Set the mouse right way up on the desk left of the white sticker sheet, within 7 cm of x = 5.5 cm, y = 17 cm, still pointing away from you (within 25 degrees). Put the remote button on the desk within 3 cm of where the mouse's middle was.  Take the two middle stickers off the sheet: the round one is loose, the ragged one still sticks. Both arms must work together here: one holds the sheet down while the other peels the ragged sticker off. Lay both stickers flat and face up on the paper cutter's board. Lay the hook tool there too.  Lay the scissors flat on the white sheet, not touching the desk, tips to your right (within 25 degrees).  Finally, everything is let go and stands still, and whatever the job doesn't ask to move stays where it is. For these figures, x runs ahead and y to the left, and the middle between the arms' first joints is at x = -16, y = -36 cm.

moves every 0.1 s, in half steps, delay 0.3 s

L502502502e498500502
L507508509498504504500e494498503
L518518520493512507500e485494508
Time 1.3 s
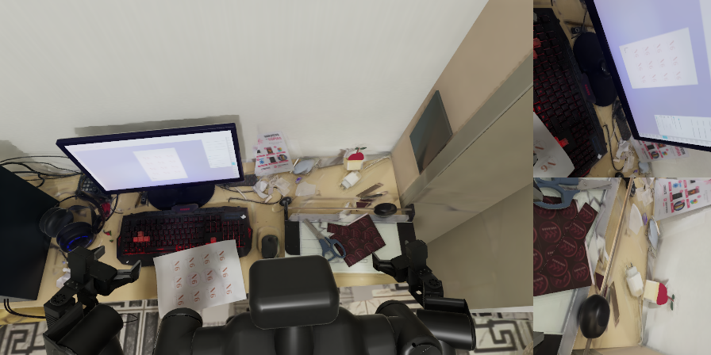C564 R585760311477560576595498530107e583726187 L395726300527558576594502465107e411741207

L527528530489518511500e474490513
L534538532486522512500e470488516
L542548533482526514500e467486520
L550558532480528518500e465484524
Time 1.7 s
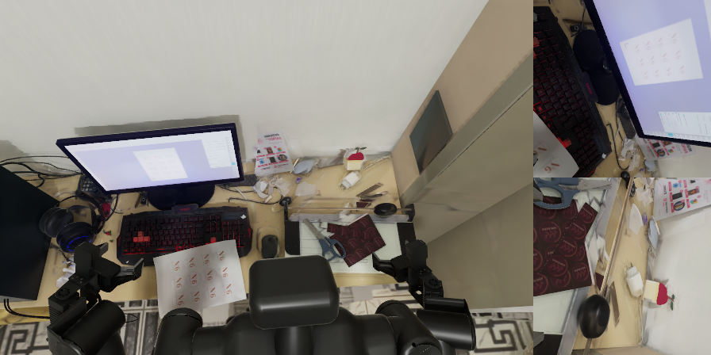C564 R585760311477560576595498530107e583726187 L396727302528561575592504462107e410740208

L557566531479532522500e463482524
L562576522477536523500e463478526
L561584510474538527500e463476526
L561590496472538529500e463474526
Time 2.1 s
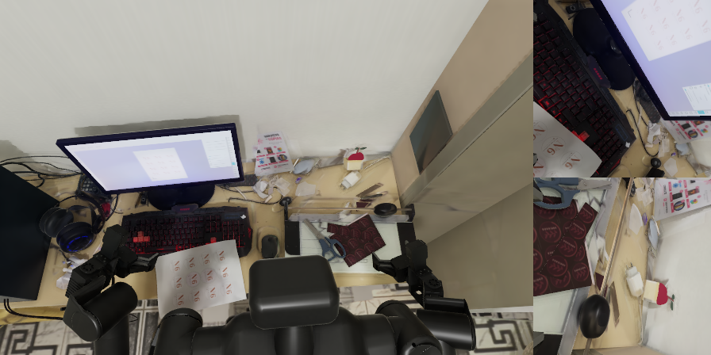C564 R585760311477560576595498530107e583726187 L404738310531574560582510444107e402737212

L561594483470540529500e465474526
L554594470472540529500e467472524
L545590461474540529500e469472520
L534586450474538529500e471472519
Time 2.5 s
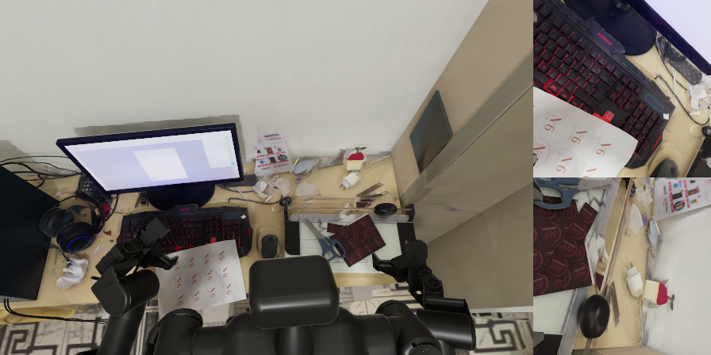C564 R585760311477560576595498530107e583726187 L415754311527588538563514423107e395733217

L527578443475536525500e476474517
L519568442477532523500e478476513
L511558445481528522500e482478512
L508546453484524516500e485482508
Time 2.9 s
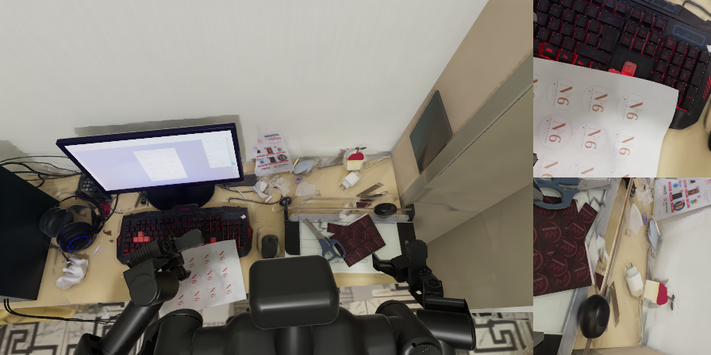C564 R585760311477560576595498530107e583726187 L423771304515598516537510408107e389727221

L503534462489516511500e489486507
L501520476493510507500e494492503
L499510488496504503500e498498502
L499504496
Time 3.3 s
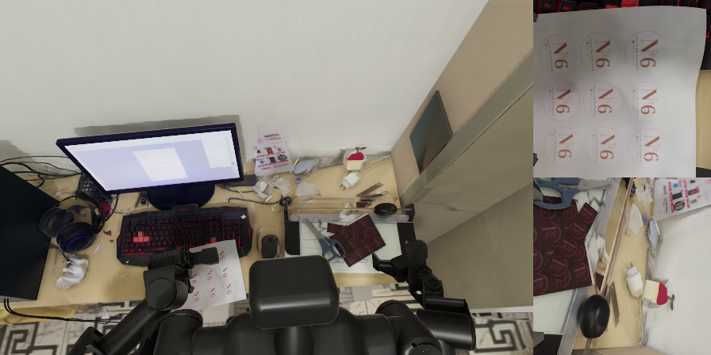C564 R585760311477560576595498530107e583726187 L425782294503600503519502402107e386723223

hold
hold
hold
L498512498500500500460
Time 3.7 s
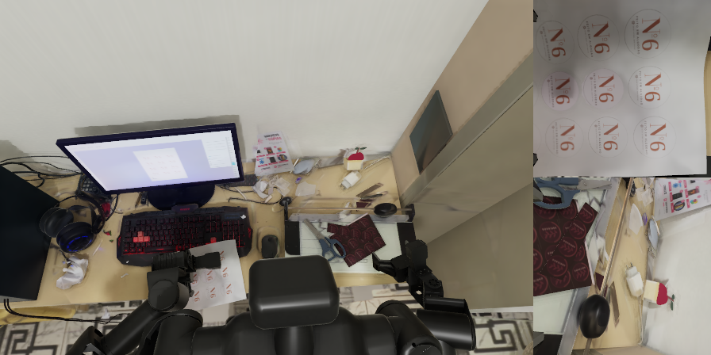C564 R585760311477560576595498530107e583726187 L425784292501600500516500401107e385723223

L498524498500500500460
L499530494500500500462
L501524494498500500482e493492507
L501524492498500500494e491490511
L498524500
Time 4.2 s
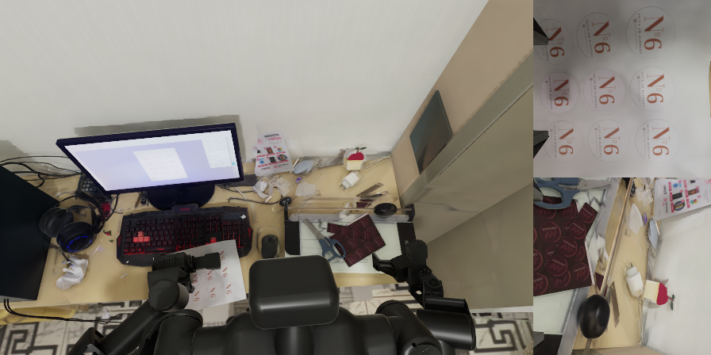C564 R585760311477560576595498530107e583726187 L425786292500600501516501401079e386723222

L500530496
L502524498
L502514498
L502510500
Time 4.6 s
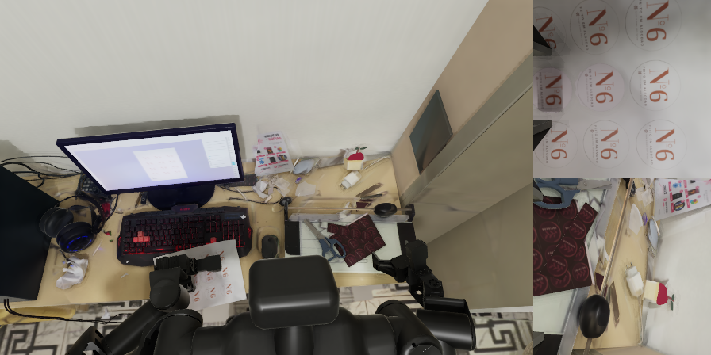C564 R585760311477560576595498530107e583726187 L425791291500600501516501401061e385722223

L502510498
L502510498
L502506498500500500480
L502504498498500500480
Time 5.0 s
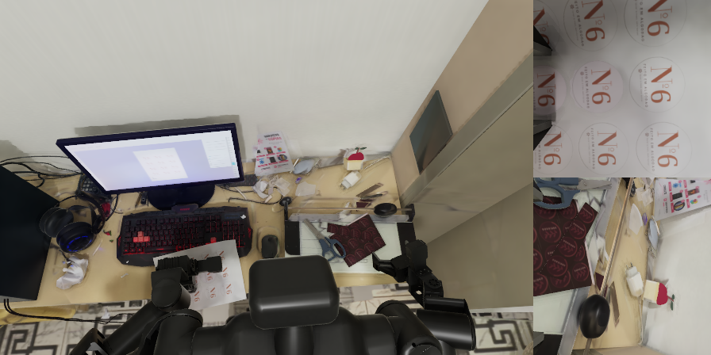C564 R585760311477560576595498530107e583726187 L425794291500600501516501401061e386723223

L502504496498500498486
L503506492498500498494
L503506492498500500494
L503506492496500500494
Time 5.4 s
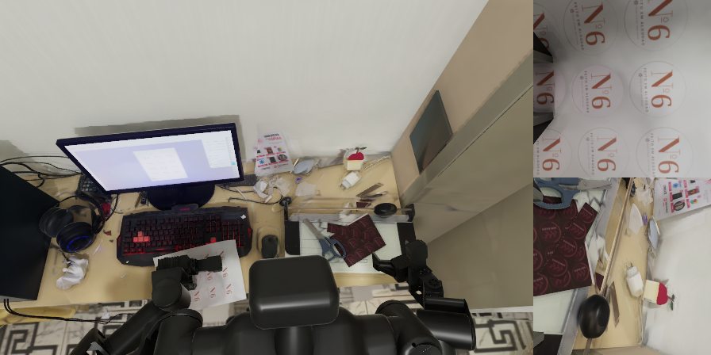C564 R585760311477560576595498530107e583726187 L424794292500600502516502401047e386724223

L503494492496500500504
L503482492
L504472497
L502472500
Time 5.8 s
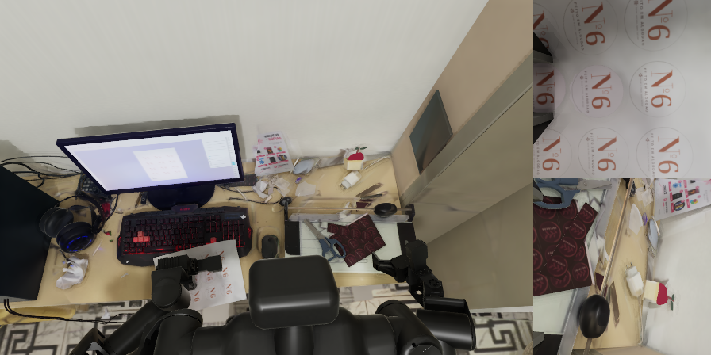C564 R585760311477560576595498530107e583726187 L424794292500600501516501401047e386724223

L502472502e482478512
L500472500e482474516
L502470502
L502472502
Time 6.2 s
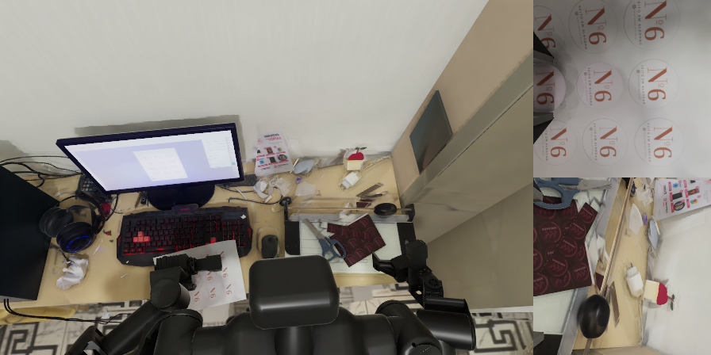C564 R585760311477560576595498530107e583726187 L425790291500600500516500401047e385722224

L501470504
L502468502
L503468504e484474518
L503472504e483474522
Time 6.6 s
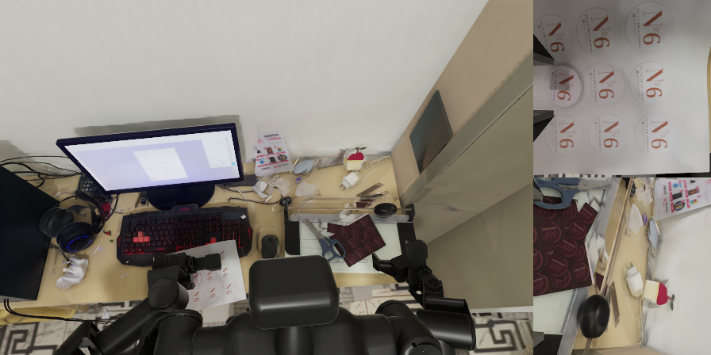C564 R585760311477560576595498530107e583726187 L425784291500600499516499401043e382718226

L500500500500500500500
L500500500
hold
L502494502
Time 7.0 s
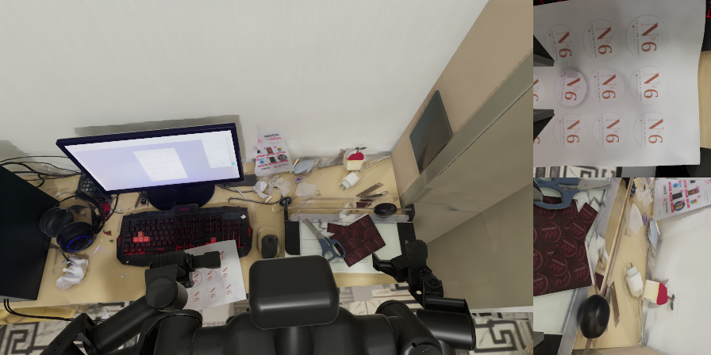C564 R585760311477560576595498530107e583726187 L426779291500600500516500401041e379714229

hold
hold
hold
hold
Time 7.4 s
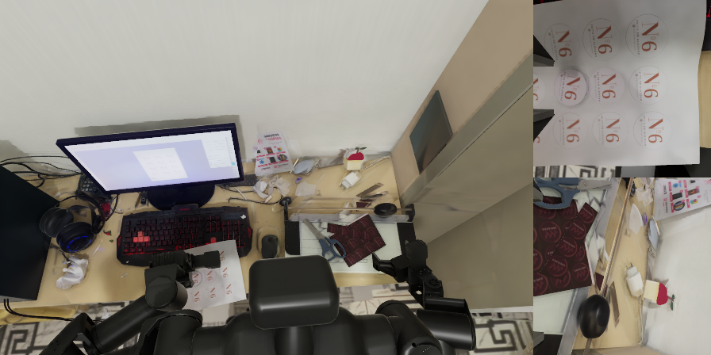C564 R585760311477560576595498530107e583726187 L426779291501600499517499401041e379714229

L500512500502500500520
L500524502502500500520
L502530498500500500514
L502522500
L502520500
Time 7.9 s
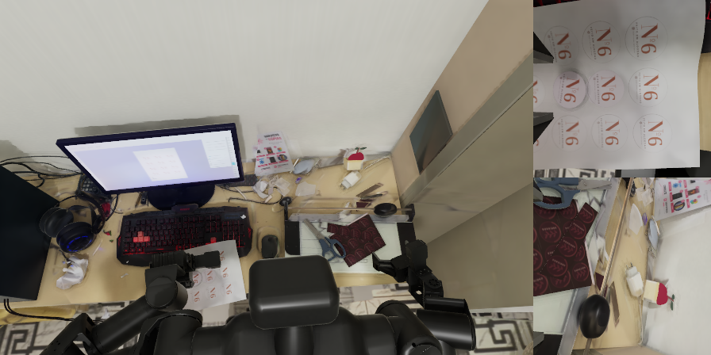C564 R585760311477560576595498530107e583726187 L426780292500600500516500401053e380715229

L502522502e501502506
L502522500e501502506
L498516502
L500516502
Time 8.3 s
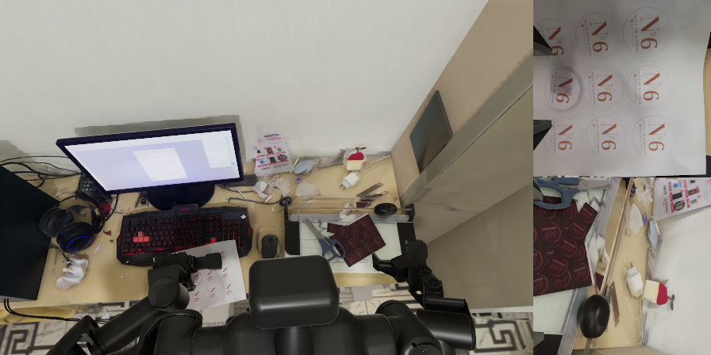C564 R585760311477560576595498530107e583726187 L426785292500600501516500401061e381717228

L502512500
L502512500
L500512502
L500512500
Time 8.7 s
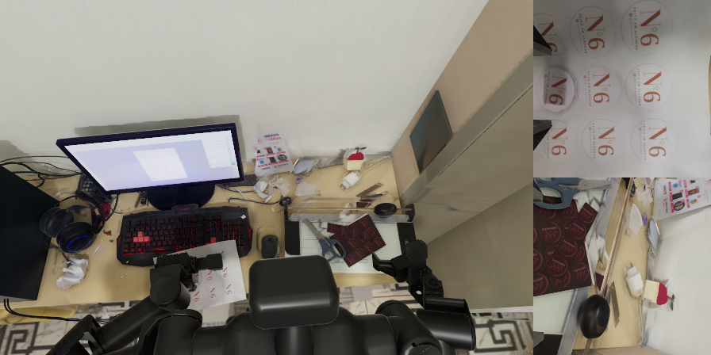C564 R585760311477560576595498530107e583726187 L426788292500600500516500401061e381717229

L500512500
L502512500
L502510498
L500508500
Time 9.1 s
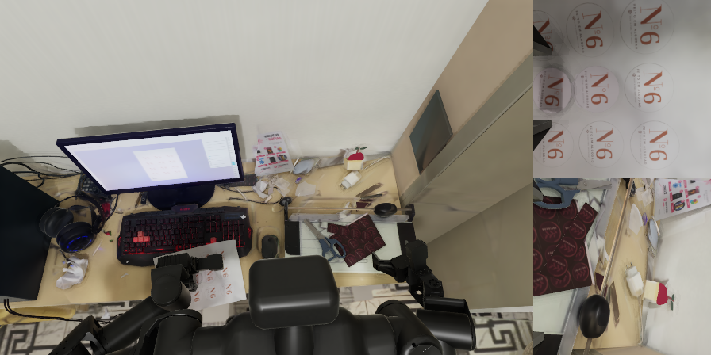C564 R585760311477560576595498530107e583726187 L426790292500600501516501401061e382719229

L500508500
L500508500
L500508500
L500508500
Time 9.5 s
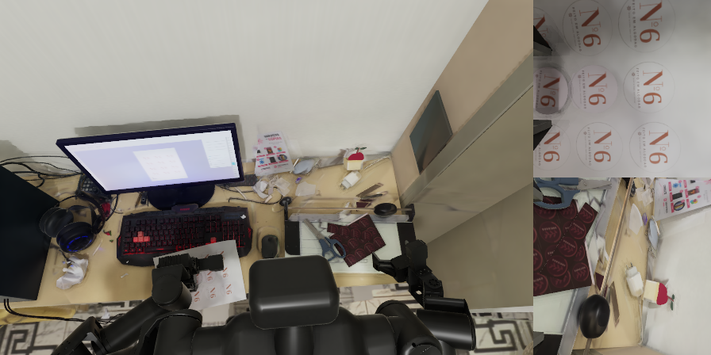C564 R585760311477560576595498530107e583726187 L426792292500600501516501401061e382719228

L502508498
L502506498
L502504500
L500506502
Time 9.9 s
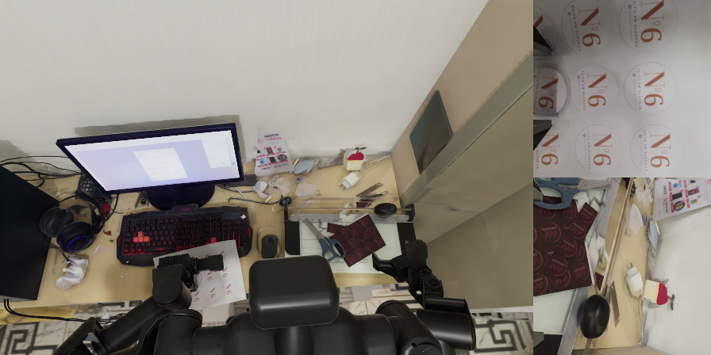C564 R585760311477560576595498530107e583726187 L426793292500600501516501401061e383720228

L500506500
L500506500
L502506498
L502508498
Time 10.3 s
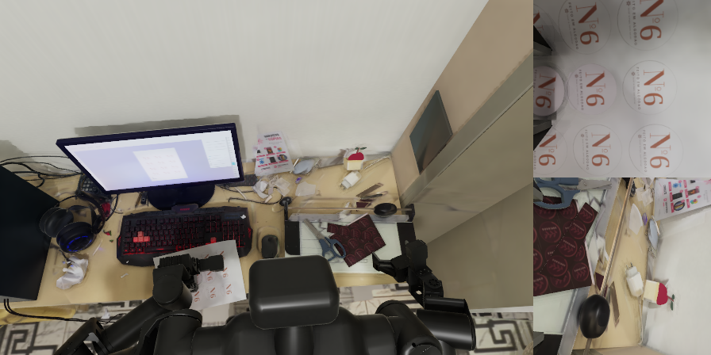C564 R585760311477560576595498530107e583726187 L426794292500600501516501401061e383720228

L500506500
L500504500
L500504500502500500479
L500504500502500500479
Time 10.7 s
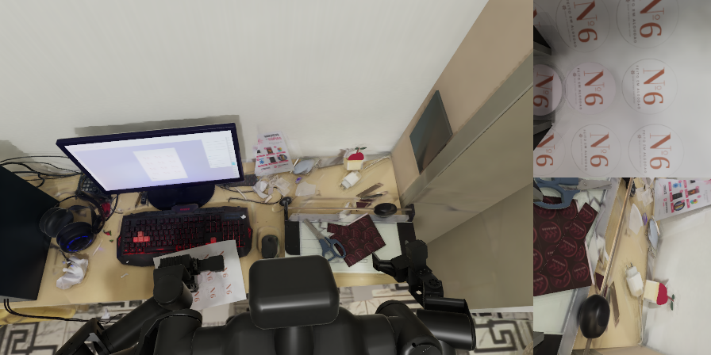C564 R585760311477560576595498530107e583726187 L426795292500600500516500401061e383721228

L500504496498500500486
L503506492496500500494
L503506492498500500494
L503504494498500500494
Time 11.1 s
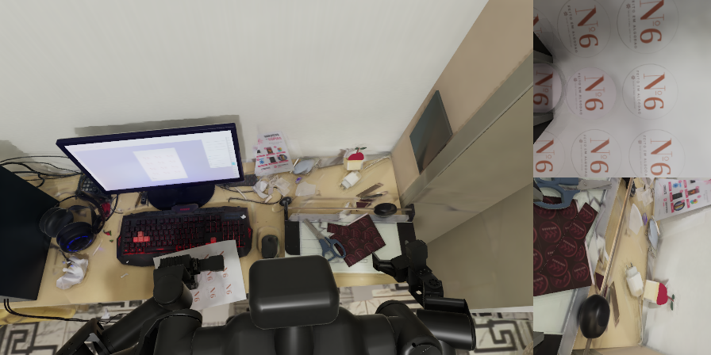C564 R585760311477560576595498530107e583726187 L426794293500600502516502401047e383721228

L501504494498500500504
L501504494
L503504494
L501504494
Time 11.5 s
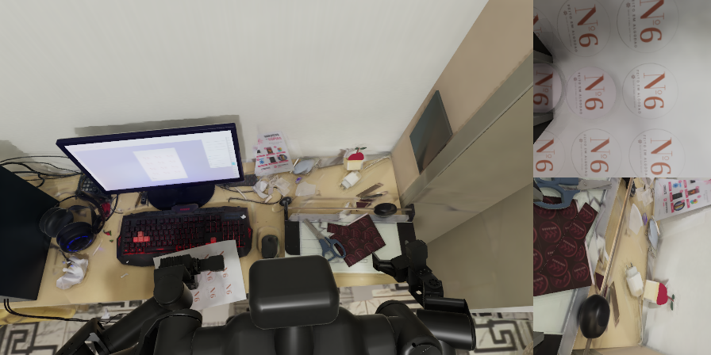C564 R585760311477560576595498530107e583726187 L426794293500600502516502401047e383721228

L501504494
L501504494
L501504494
L501504494
L503504494
L501504494
L501504494
L501504494
L501504494
L502494496
L502482498
L502472500
L499466508
L497466508
L497474508
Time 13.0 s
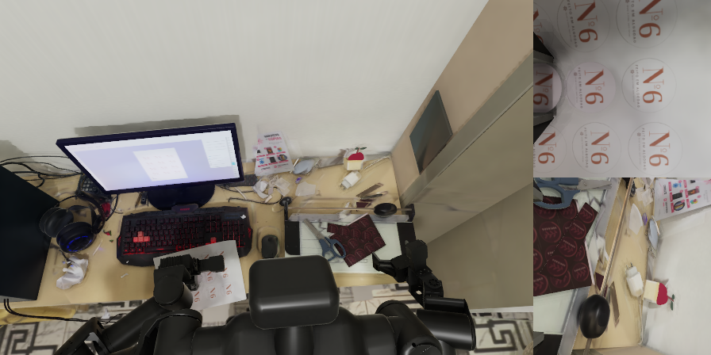C564 R585760311477560576595498530107e583726187 L427793291500600500516500401047e383720228

L499474506
L501470504
L501464508
L499472508
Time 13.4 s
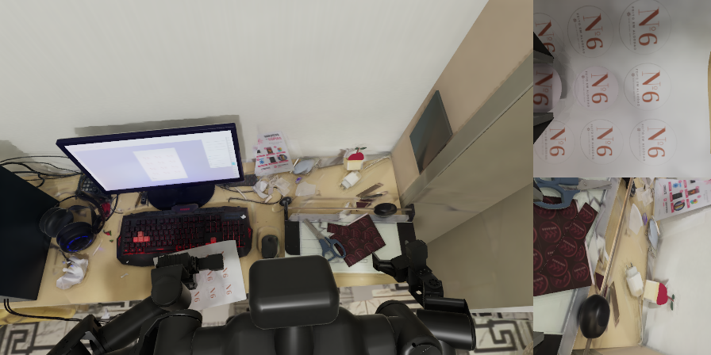C564 R585760311477560576595498530107e583726187 L427788291500600500516500401047e381718229

L499472508
L501470506
L503466508
L501474508e490480515
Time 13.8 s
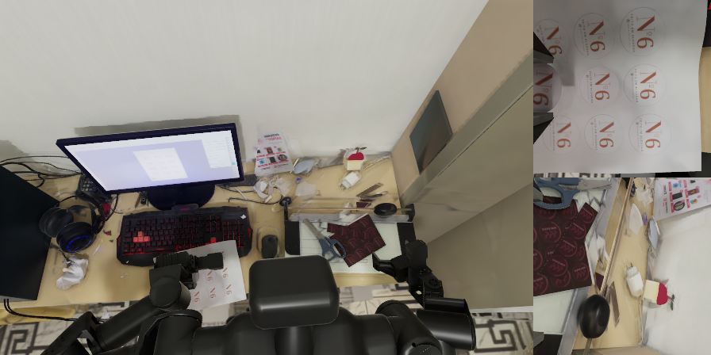C564 R585760311477560576595498530107e583726187 L427783291500600500516500401047e380716231

L501474506e490478515
L503468506
L505466505
L503474506
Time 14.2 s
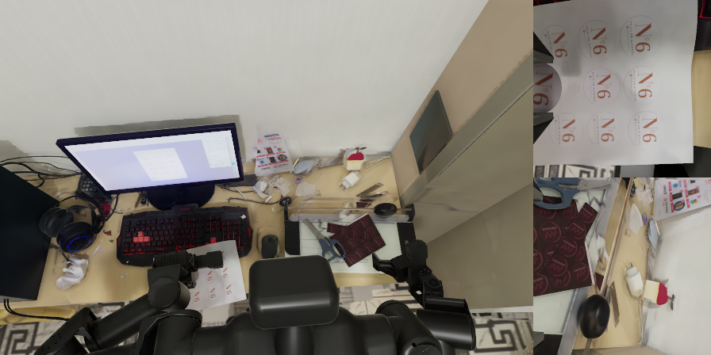C564 R585760311477560576595498530107e583726187 L428778291500600500516500401047e379713233

L501486506
L499494506
L500496504
L500496504
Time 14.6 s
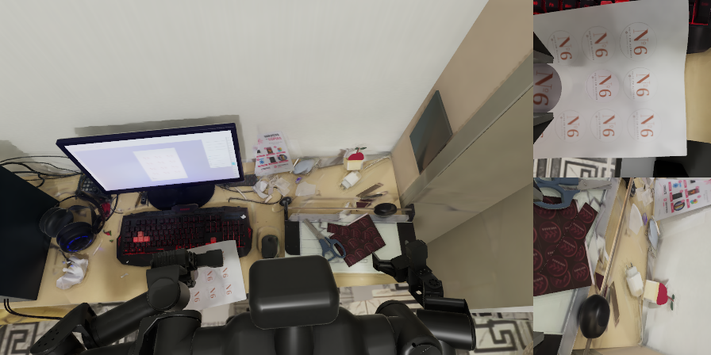C564 R585760311477560576595498530107e583726187 L428773291500600500516500401047e378711235

L500496504
L500496504
L500496504
L500498504
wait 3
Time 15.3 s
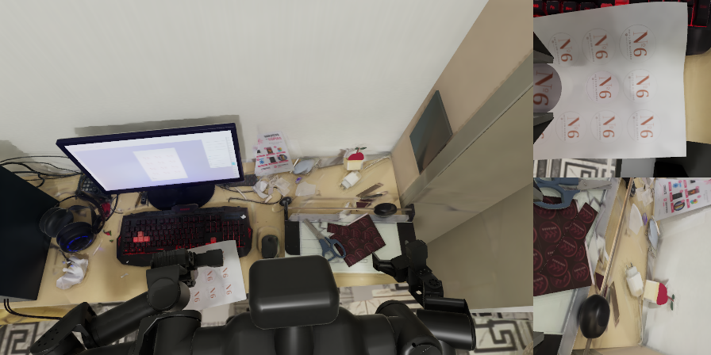C564 R585760311477560576595498530107e583726187 L428772292500600501516501401047e378711235

L504502500500500498500e500502498
L514510504499502494500e506514501
L533522510497504490500e515534506
L552532517496506485500e524552515
L578538524494512481500e535566529
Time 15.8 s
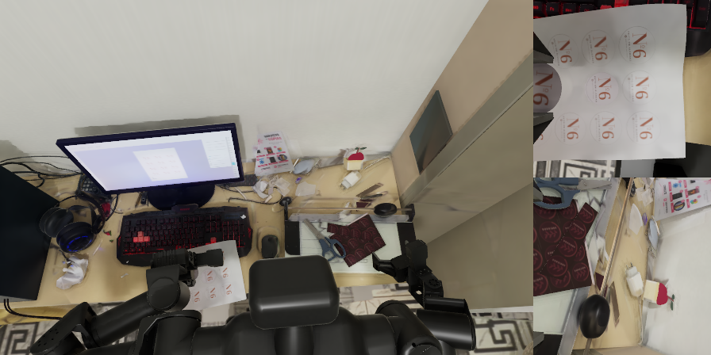C564 R585760311477560576595498530107e583726187 L429773292501600501515501401047e378712236

L603538533497518477500e545574542
L628534540497524473500e555576559
L652524545499532474500e567572579
L670512545503542476500e576564598
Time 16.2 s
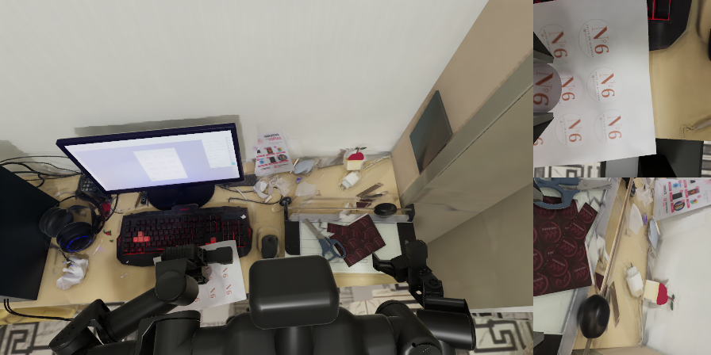C564 R585760311477560576595498530107e583726187 L441780295512599497509496400047e384722240

L683500539505552478500e585548613
L685488533508558483500e593530624
L678480524513562490500e599508631
L664478510516566498500e601486631
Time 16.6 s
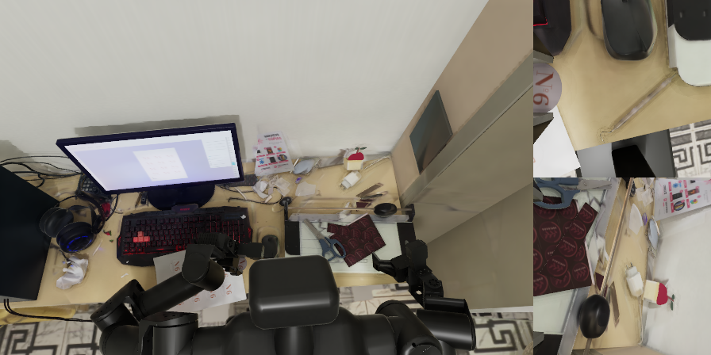C564 R585760311477560576595498530107e583726187 L467785301526596491487495401047e395735252

L641480501520566504500e599466625
L615486498521564511500e597450615
L587492501522560517500e592440600
L564498504524552521500e584436583
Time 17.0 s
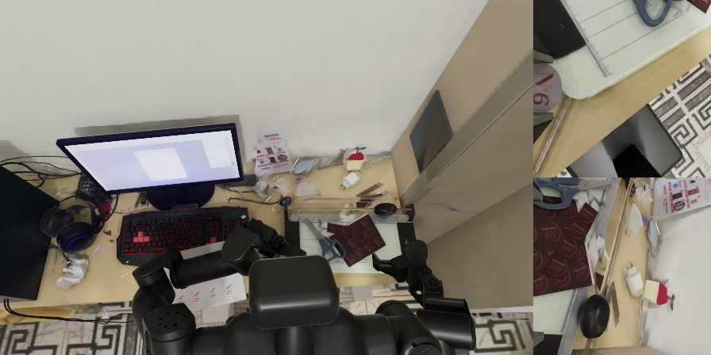C564 R585760311477560576595498530107e583726187 L506782305527595485441504419047e416737280

L543504507524544521500e572436565
L525506509520536519500e558444550
L513504512514524516500e542456533
L505502509509514509500e526472519
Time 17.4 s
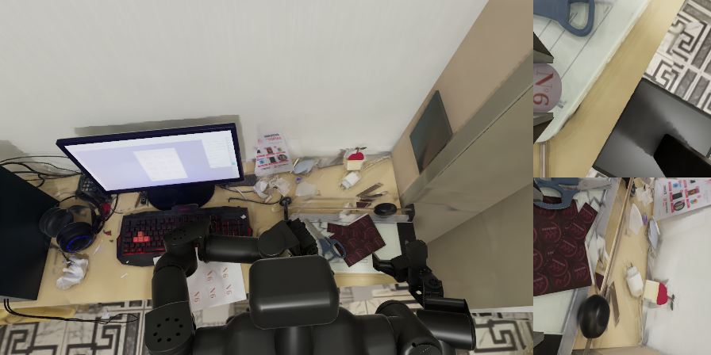C564 R585760311477560576595498530107e583726187 L523782304510599491414505450047e433726298

L501502504503506504500e511488507
hold
hold
hold
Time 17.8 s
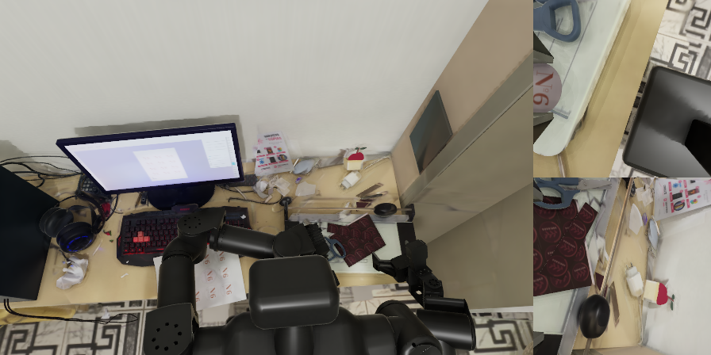C564 R585760311477560576595498530107e583726187 L525782306501600499407501464047e441719304

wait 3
L500510498
L500520496
L501518494
L500516496
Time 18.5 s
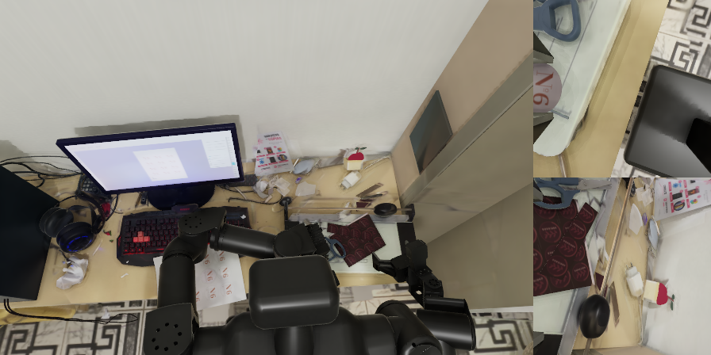C564 R585760311477560576595498530107e583726187 L525783306500600499407500464047e442719304

L502518498
L500518498
L500512498
L502510498
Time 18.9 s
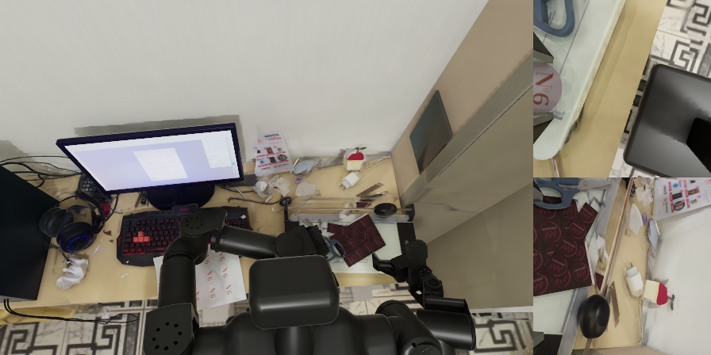C564 R585760311477560576595498530107e583726187 L525786305500600499407500464047e442720304

L502512500
L500508498500500498514
L500504500500500498512
L500502500500500500508
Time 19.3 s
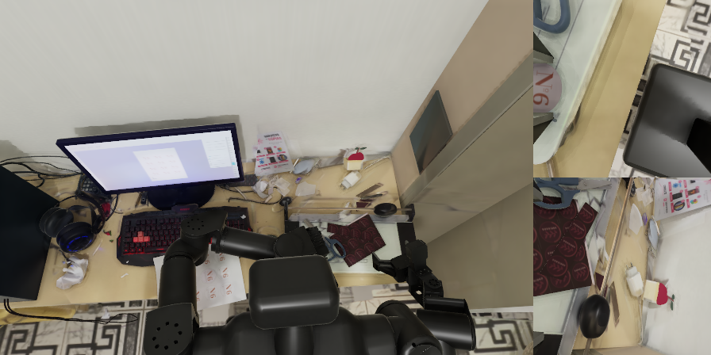C564 R585760311477560576595498530107e583726187 L525789305500600499407500464047e442721303

hold
hold
hold
hold
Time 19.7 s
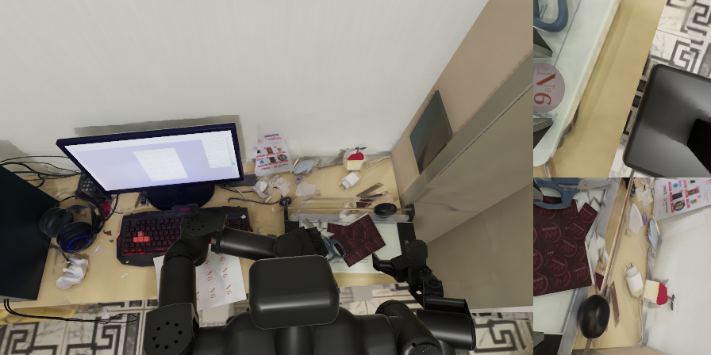C564 R585760311477560576595498530107e583726187 L525789305500600499407500464058e442721303

L500488500
L500478500
L502468502502500498481
L501468504502500498481
L501476504500500500487
L501488504
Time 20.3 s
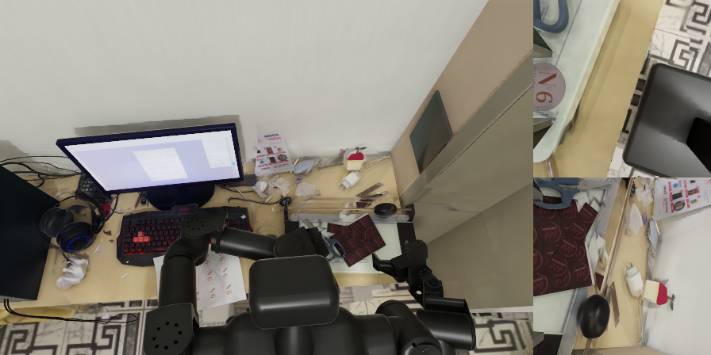C564 R585760311477560576595498530107e583726187 L525787305500600499407500464055e442720303

L502496502
hold
hold
hold
